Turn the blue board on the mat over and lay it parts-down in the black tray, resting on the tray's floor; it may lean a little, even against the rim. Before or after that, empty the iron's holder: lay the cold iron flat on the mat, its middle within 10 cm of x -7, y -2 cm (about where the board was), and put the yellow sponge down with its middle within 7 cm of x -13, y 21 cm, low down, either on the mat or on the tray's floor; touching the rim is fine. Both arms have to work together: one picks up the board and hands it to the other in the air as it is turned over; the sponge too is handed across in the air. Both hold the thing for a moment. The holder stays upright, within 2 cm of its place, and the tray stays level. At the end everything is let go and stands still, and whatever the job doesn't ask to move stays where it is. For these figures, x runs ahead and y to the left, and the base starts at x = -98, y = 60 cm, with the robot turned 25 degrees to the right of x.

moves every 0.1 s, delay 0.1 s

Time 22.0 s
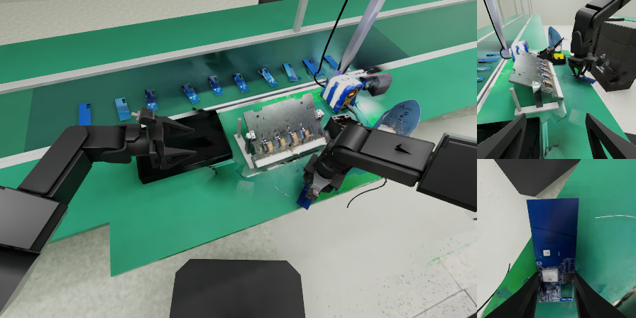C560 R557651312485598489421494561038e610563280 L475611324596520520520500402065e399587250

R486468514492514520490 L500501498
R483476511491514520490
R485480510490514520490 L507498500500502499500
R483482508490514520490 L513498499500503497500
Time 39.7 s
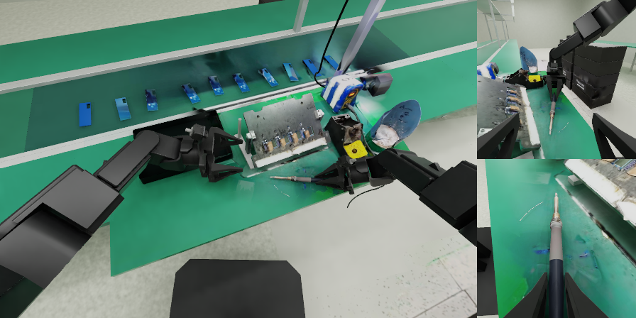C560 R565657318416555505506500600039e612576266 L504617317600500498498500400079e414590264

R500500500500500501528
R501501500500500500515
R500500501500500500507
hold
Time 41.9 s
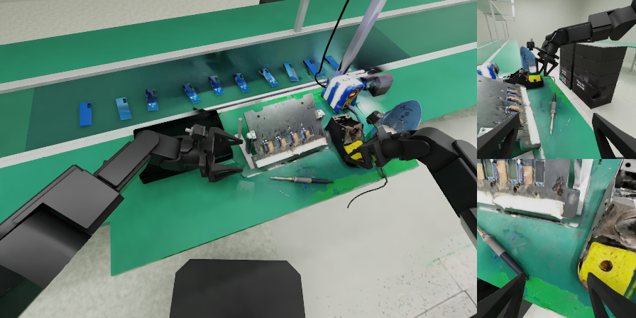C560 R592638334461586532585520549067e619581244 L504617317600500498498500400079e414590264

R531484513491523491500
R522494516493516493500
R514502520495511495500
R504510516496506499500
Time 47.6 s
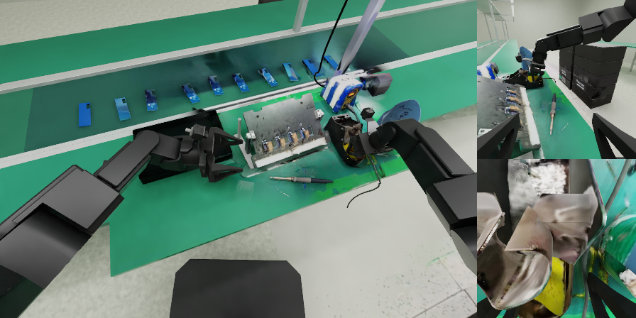C560 R602653343493597524598501521068e612582257 L504617317600500498498500400079e414590264

R507476504500502509500
R510477507501502511500
R516481509502503506500
R520484509503503500500
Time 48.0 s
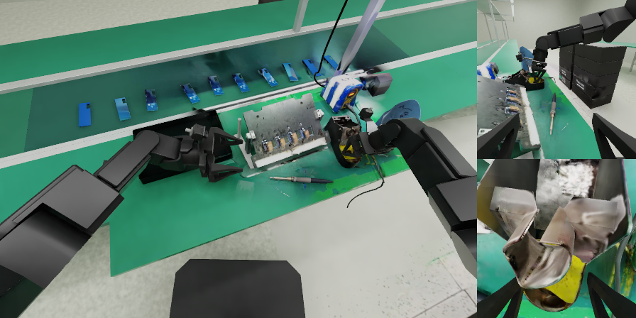C560 R597651341480596520596516522068e612582256 L504617317600500498498500400079e414590264

R519483511504503498500
R519483511503503499500
R519483510503502499500
R519483511504503498500
R517485510503502499500
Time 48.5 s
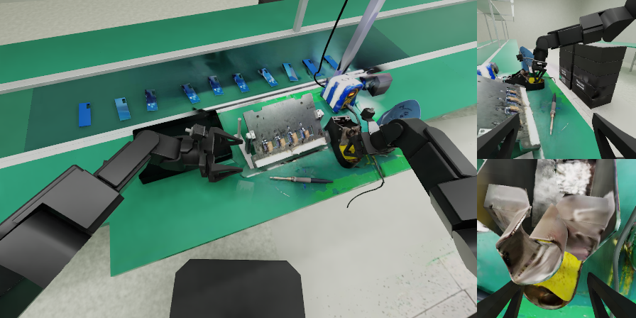C560 R600649341481596521597515522068e612582256 L504617317600500498498500400079e414590264

R509491505
R502496504
hold
hold
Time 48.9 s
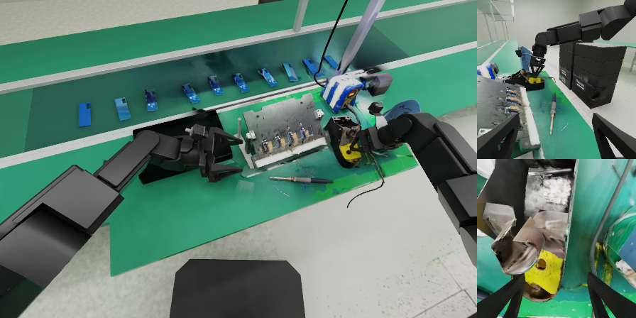C560 R602647343481595523597514521068e614581256 L504617317600500498498500400079e414590264

hold
R497502498500505500500
R494504496500508500500
R486508495501507500500
R484515493500506500500
R480517497
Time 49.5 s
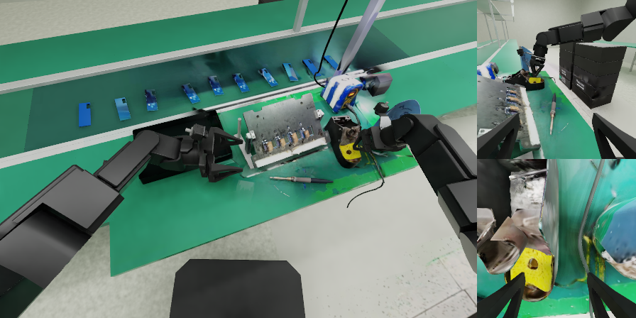C560 R604648342487596525599512508068e613582254 L504617317600500498498500400079e414590264

R478516501
R484514501
R487513499
R488509500
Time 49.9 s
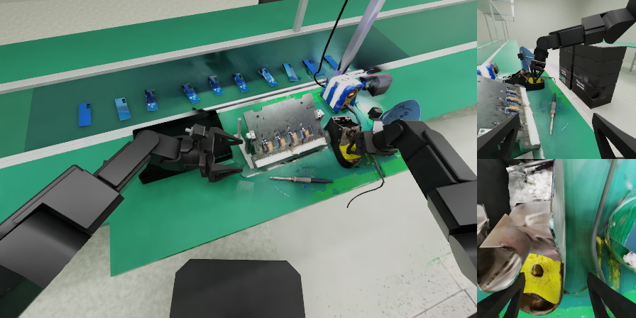C560 R602651342486596526599512507068e611584254 L504617317600500498498500400079e414590264

R487505501
R488503501
R488503501
R488503502
R488503501
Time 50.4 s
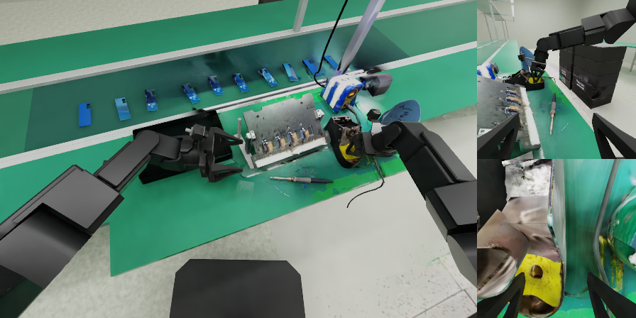C560 R601652342486596525599513507068e610585254 L504617317600500498498500400079e414590264

R490502501
R495501501
hold
hold
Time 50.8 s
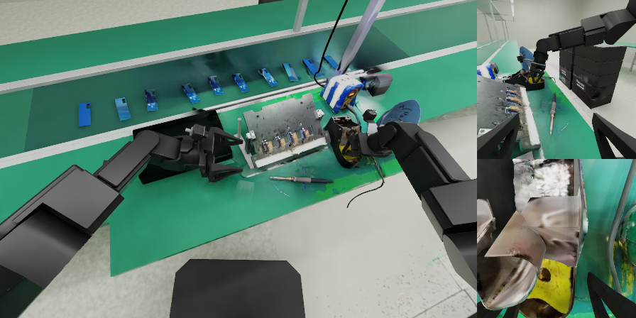C560 R599653342485596525599513508068e609585255 L504617317600500498498500400079e414590264

hold
R497501500
R496501500
R494504500
R494507500
R496509500
R497510499
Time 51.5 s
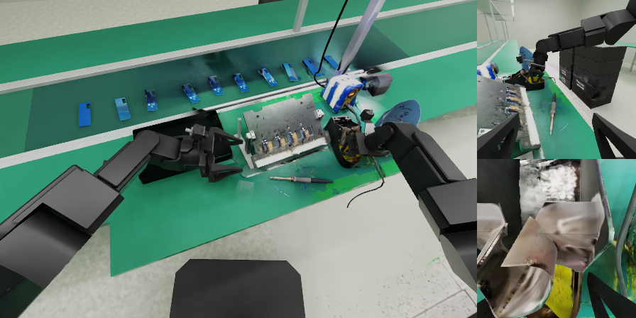C560 R597654343485595526599513508068e609586255 L504617317600500498498500400079e414590264

R498509498
R499508496
R499507495
R499507495
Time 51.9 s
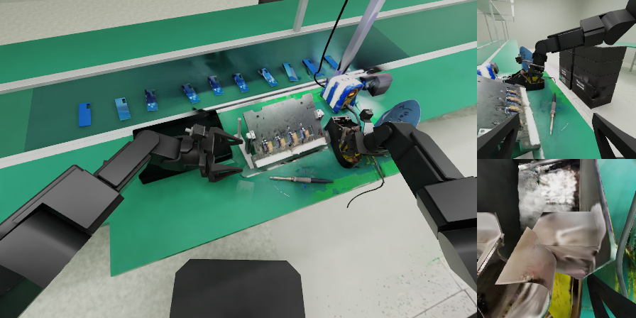C560 R597654344485595527599513508068e608586256 L504617317600500498498500400079e414590264

R499507495
R499506496
R499504497
R499504497
R499504497
R499504497
R499504497
R499504497
R499504497
R499504497
R499504497
R499504497
R499504497
R500504496
R502504494
R505503492
R508503491
R512504490
R515504489
R516504488
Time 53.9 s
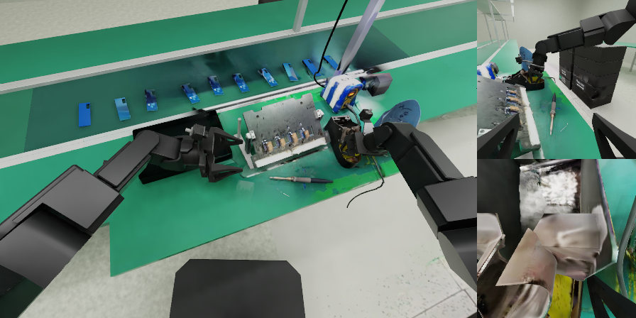C560 R597654344484595528599513509068e608585256 L504617317600500498498500400079e414590264

R516504489
R515504489
R515504489
R515504489498502499500
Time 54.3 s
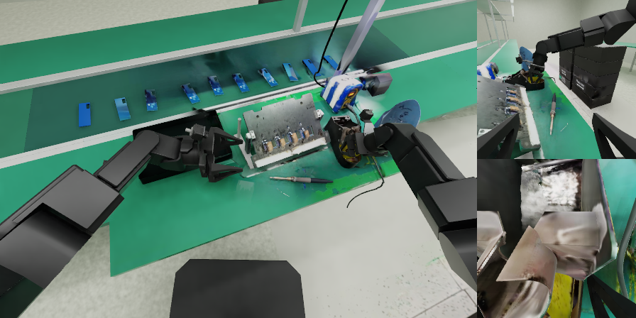C560 R597654344484595528598514510068e609585256 L504617317600500498498500400079e414590264

R514504489
R514504489
R514504489
R513504491
R510504493
R509503494
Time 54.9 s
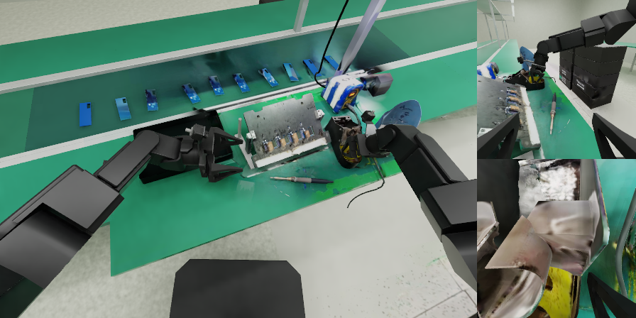C560 R598654343483595528598515510068e609585255 L504617317600500498498500400079e414590264

R508503494
R508503494
R508503494
R508503494
R508503494
R508503495
R508503495
R508503495
R508503495
R508503495
R508503495
R508503493
R508503491
R508502489
R508502489
R507502491
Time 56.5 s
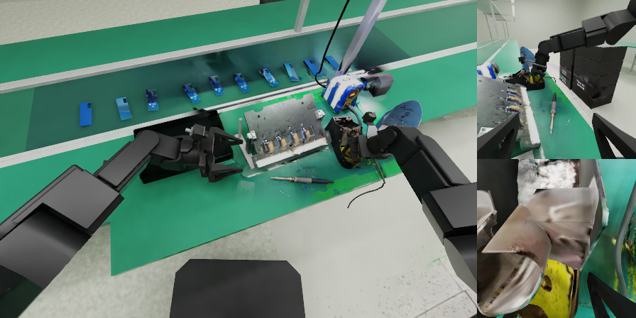C560 R599654341484595528599514510068e610586253 L504617317600500498498500400079e414590264

R506502493
R506502495
R505502495
R505502495
R505502496
R505502496
R506502496
R506502496
R505502496
R505502496
R505502496
R505502496
R505502497
R505502497
R504502497
R504502497
R504502497
R504502497
R504502497
R504502497
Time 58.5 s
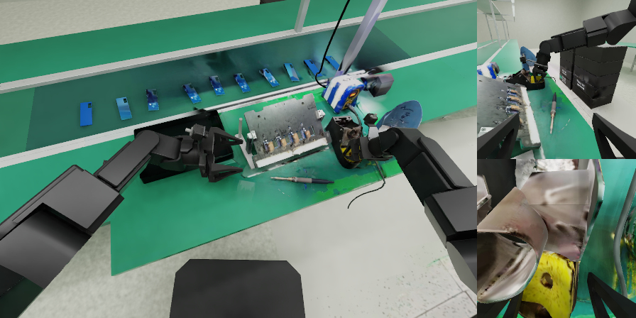C560 R599654340484595527599514509068e610586252 L504617317600500498498500400079e414590264

R504502497
R504502497
R506502498
R507502499
R506500499
R505498500
R503493501
R500490502
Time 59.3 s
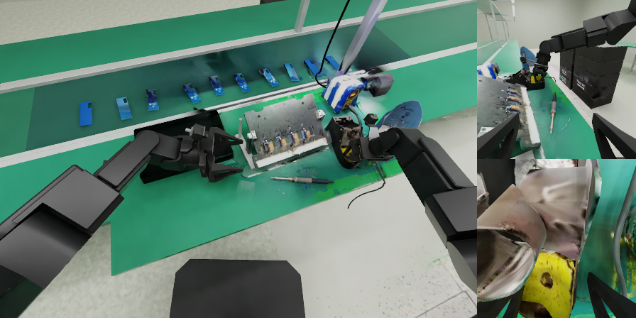C560 R599654339484595526599514509068e611586252 L504617317600500498498500400079e414590264

R497489506
R494488511
R492489514
R490489517503499501500
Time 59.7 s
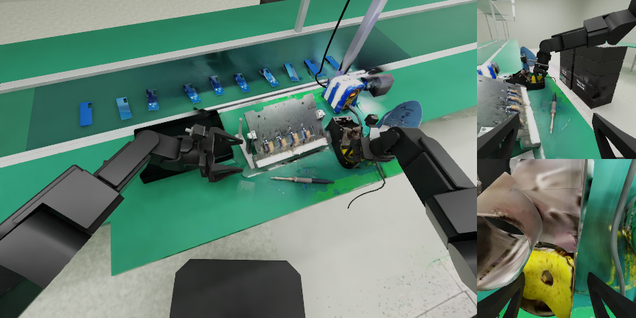C560 R600654338485596524599514507068e611586252 L504617317600500498498500400079e414590264

R492489517503499501500
R494490515
R493490514503499500500
R493490514503499501500
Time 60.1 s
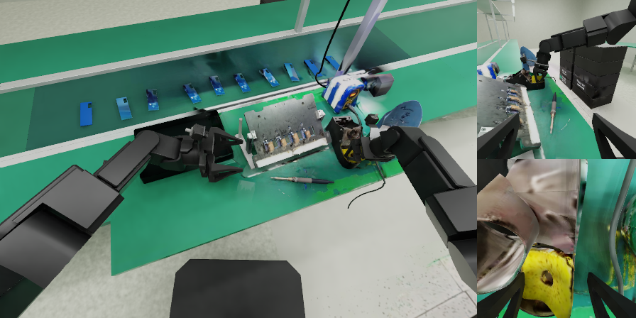C560 R600654339485596523599513507068e611585252 L504617317600500498498500400079e414590264

R492490514503499501500
R493491512503500501500
R493494508
R495497505
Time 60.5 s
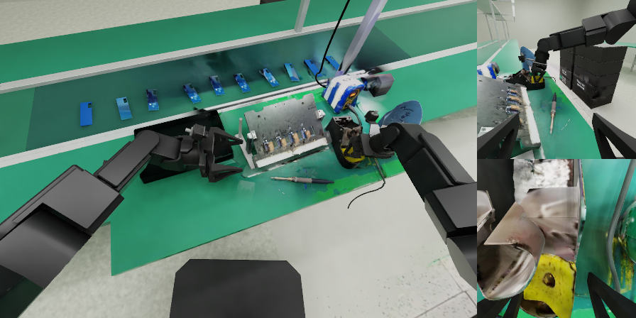C560 R599653341485596524599514507068e610585254 L504617317600500498498500400079e414590264

R497497504
R499497503
R499498502
hold
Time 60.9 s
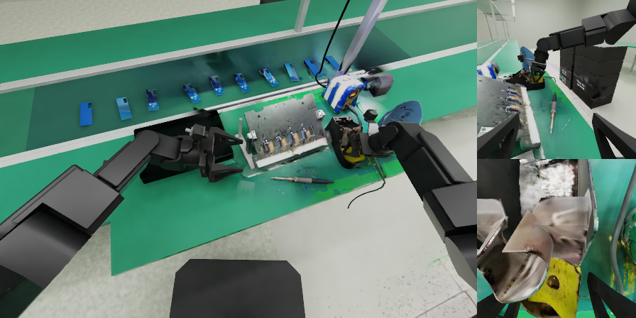C560 R598652342485596525599514508068e610585254 L504617317600500498498500400079e414590264

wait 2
R498500501
R497501501
R497503501
R498504500
R499509500
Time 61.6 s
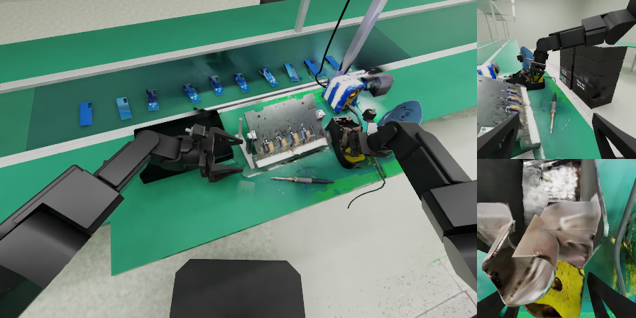C560 R598652342485595526599514508068e609585254 L504617317600500498498500400079e414590264

R499513499
R502512497499500497500
R503510495499500495500
R504505494500500492500
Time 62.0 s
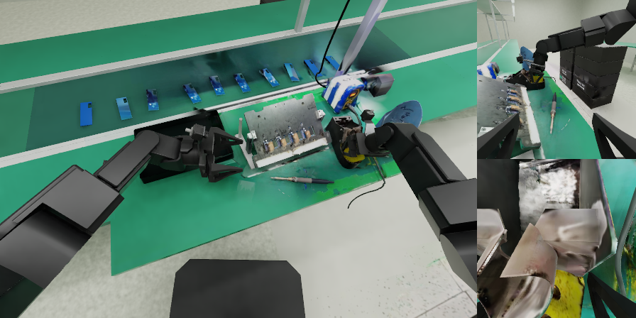C560 R598654343488596527599510508068e609586255 L504617317600500498498500400079e414590264

R506502494500500488500
R501502494500499493500
R498504493
R501506493
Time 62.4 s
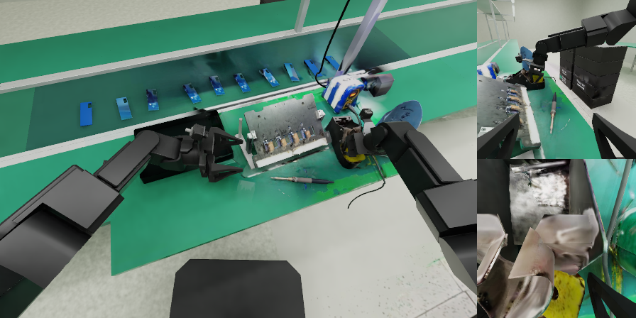C560 R600653344498596529600499508068e609586255 L504617317600500498498500400079e414590264

R501506493
R501506493
R501506493
R501505494
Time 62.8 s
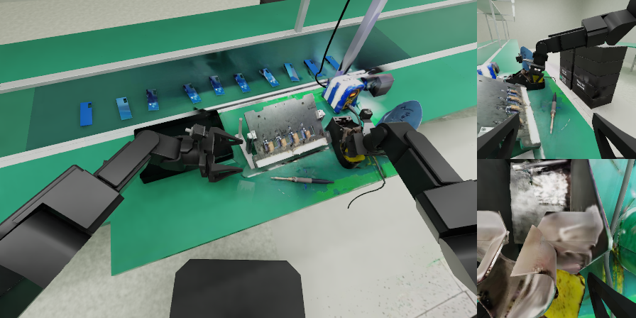C560 R600654343498596528600499508068e609586254 L504617317600500498498500400079e414590264

R501502497
R502501499
R502500500
R502500500
hold
R501500500500500499470
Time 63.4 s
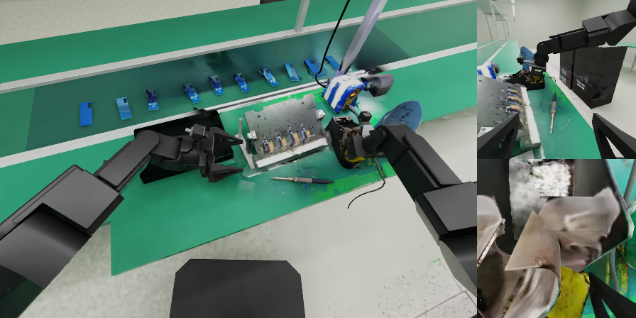C560 R599655342498596527600500508068e609586254 L504617317600500498498500400079e414590264

R501500500500500500470
R501500500500500500482
R501500500500500500492
R501500500500500500492
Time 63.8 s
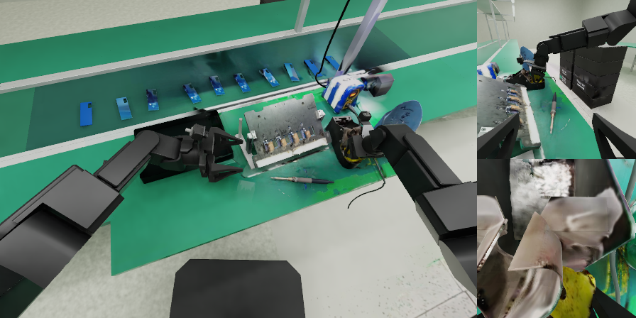C560 R599654342498596527600500508047e609586254 L504617317600500498498500400079e414590264

R501500500500500500492
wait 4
R500499500
R500497499
R500493497
R500489496
R502487497
R503486500
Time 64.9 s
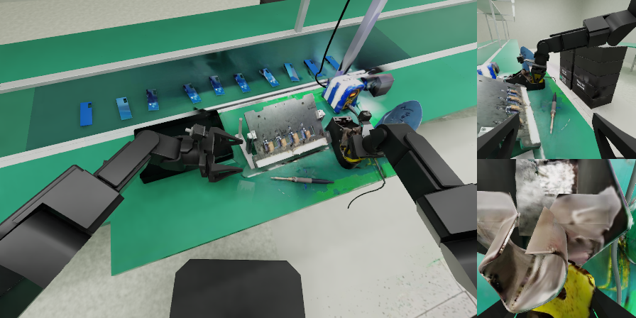C560 R598652341497596526600500509047e609586253 L504617317600500498498500400079e414590264

R503490501
R503494501
R503497500
R504498500
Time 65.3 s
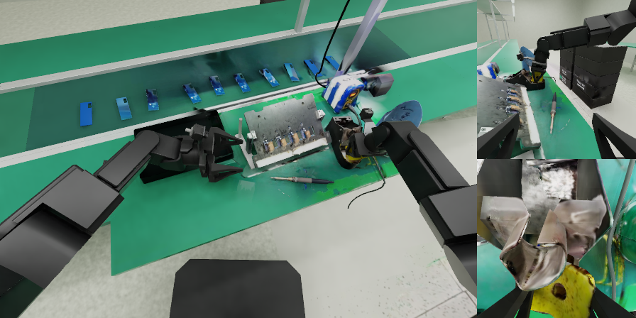C560 R598650341497596527600500509046e610586252 L504617317600500498498500400079e414590264

R503498500
R504499500
R504499499
R503500499
hold
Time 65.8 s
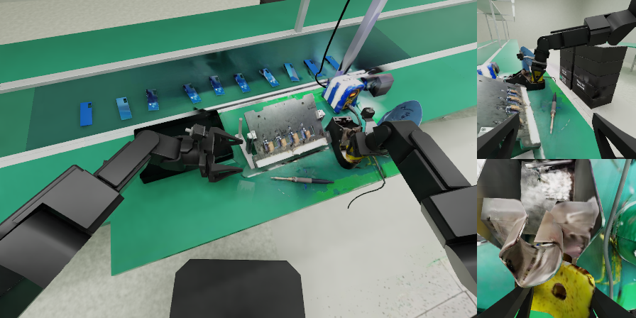C560 R599649341498596527600500509046e610586252 L504617317600500498498500400079e414590264

hold
hold
R500496500
R500491499
R500478494
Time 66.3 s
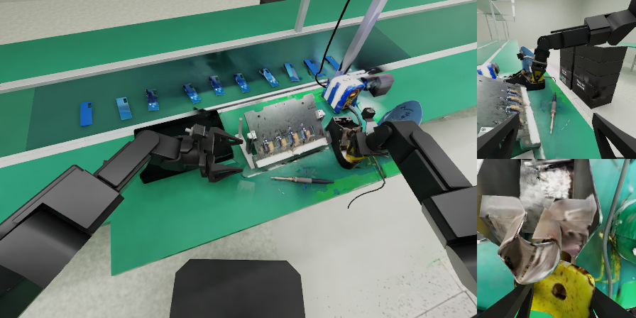C560 R598648341497596527600500509046e611586250 L504617317600500498498500400079e414590264

R501467488
R489465484501499506490
R476467484500498513490
R459477486498497519490
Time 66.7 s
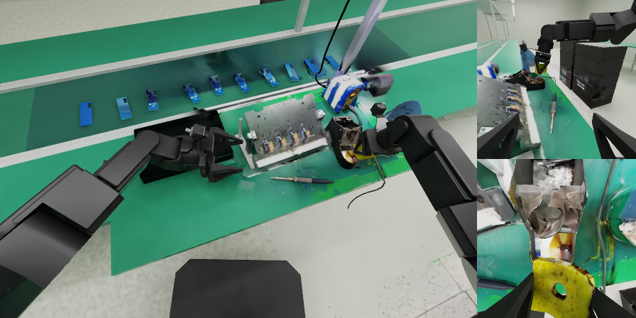C560 R595637334488596524599510509046e614586245 L504617317600500498498500400079e414590264

R450483489497497524490
R443488491497497527490e493507499
R436491490496497528490e491508501
R438494487495496525490
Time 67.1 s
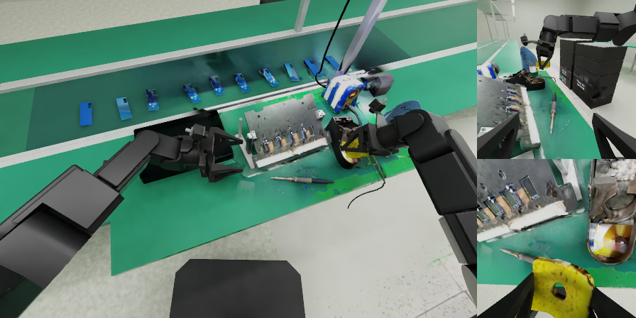C560 R577629330454587520589545510046e612588242 L504617317600500498498500400079e414590264

R438493487495496527490
R434492487495496529490e481515501
R437491489495497528490e484511502
R442494487494496525490
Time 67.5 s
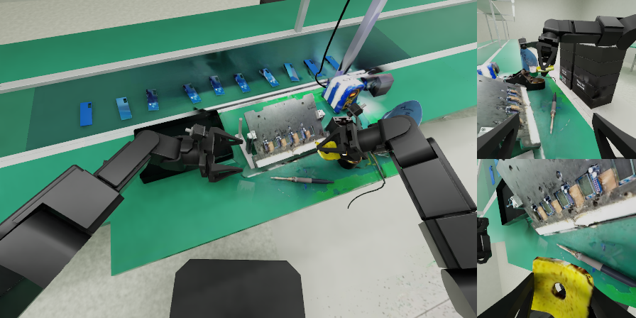C560 R554624325423563512564576510046e606593242 L504617317600500498498500400079e414590264

R439494487494497528490
R435495486493497529490e470519501
R439495487492497528490e472515502
R444496487494496524490
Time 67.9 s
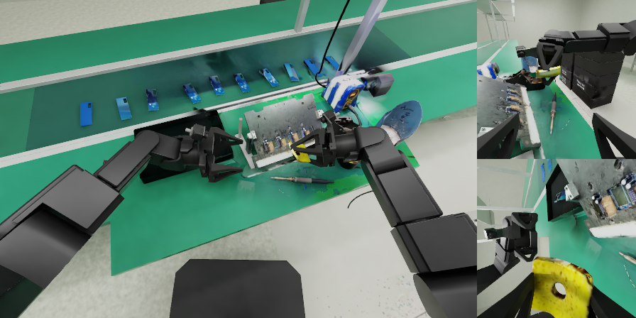C560 R533619321405530505530595506046e597598242 L504617317600500498498500400079e414590264

R441494489494497526490
R451497489494497521490
R467501493495498513490e486505505
R485501497498500506490e501498506
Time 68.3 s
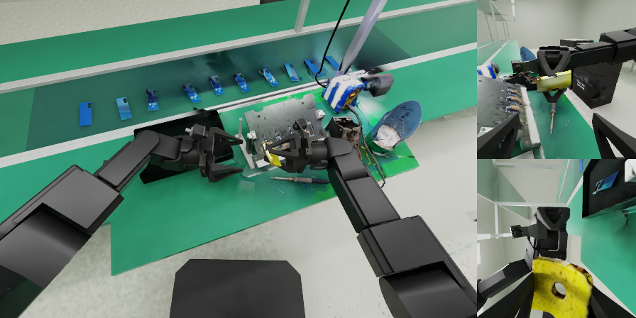C560 R515615318400499503499600501046e588602242 L504617317600500498498500400079e414590264

R494506496
R502503502
R501502502
R500502502
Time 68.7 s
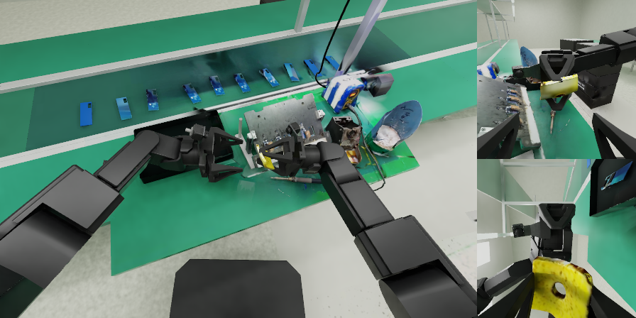C560 R514617316400499501499600500046e588602243 L504617317600500498498500400079e414590264

R500501502
hold
R499499501500499499504
hold
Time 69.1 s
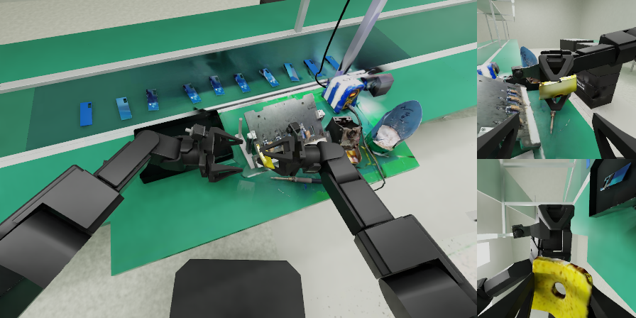C560 R514617317400499501499600500046e588602243 L504617317600500498498500400079e414590264

R499500500500500500490
hold
hold
R500501499500500500504 L504500500
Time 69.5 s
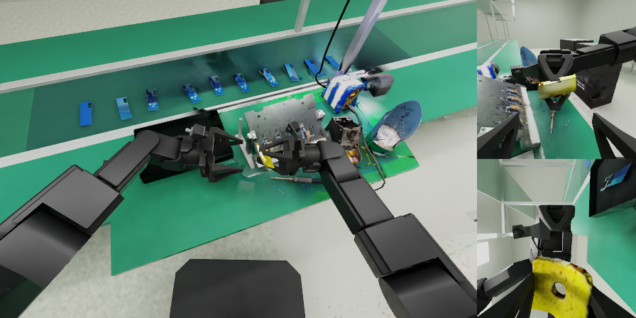C560 R514616317400500501500600500046e588602244 L504617317600500498498500400079e415591264

L509500500
R500501499500500500490 L520499499
L530498499
R500501499500500500504 L535497498499500497500
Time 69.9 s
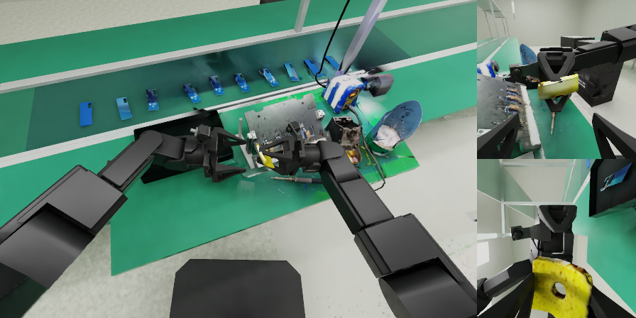C560 R514616317400500501500600500046e588602244 L510617317600502498498501400079e418592264

L534498498
R500501500500500500490 L525500497
L517502497
R500501500500500500504 L508504498
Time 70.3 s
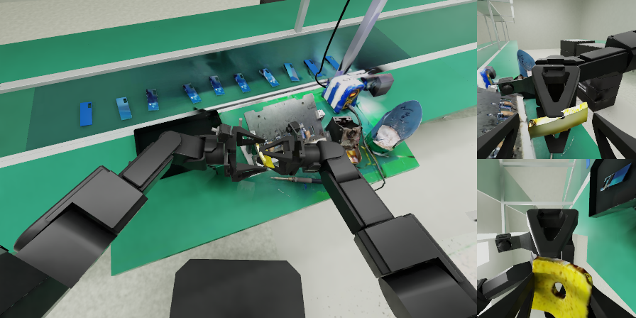C560 R514616317400500501500600500045e588602244 L520615317600500498498501400079e424594265

L504504497
R500500500500500500490 L503504497
L503503497
R500500500500500500504 L503503497
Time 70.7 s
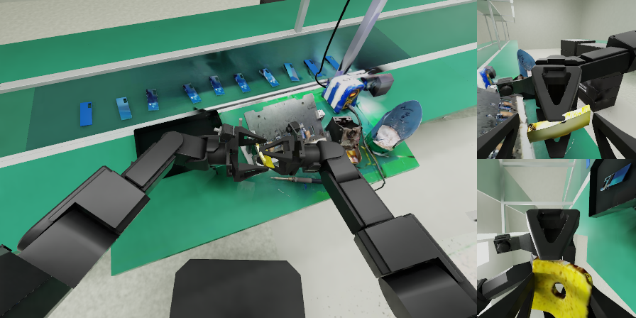C560 R514616317400500501500600500045e588602244 L520616317600500498498501400079e425595265

L503503497
L502502497
L501502498
R500500500500500500490
